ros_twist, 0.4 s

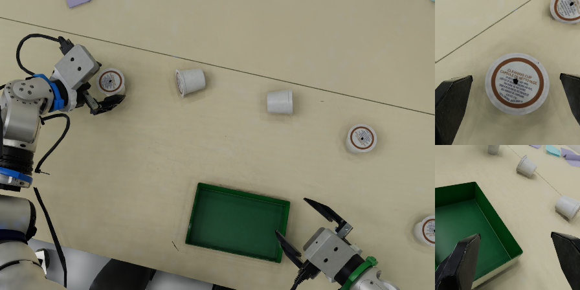R 231 -130 106, 46 80 -39, 89 -41 22, 64. L 373 249 48, 62 -44 -65, -57 -82 1, 74. Camera 133 -35 846, 23 7 -97, 31 -95 0

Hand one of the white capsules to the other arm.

right_twist: {linear: {x: 0.023, y: 0.054, z: 0.033}, angular: {x: 0.00, y: -0.26, z: 0.07}}
right_gripper: {position: 0.061}
left_twist: {linear: {x: 0.002, y: 0.000, z: -0.002}, angular: {x: 0.00, y: 0.01, z: -0.01}}
left_gripper: {position: 0.042}
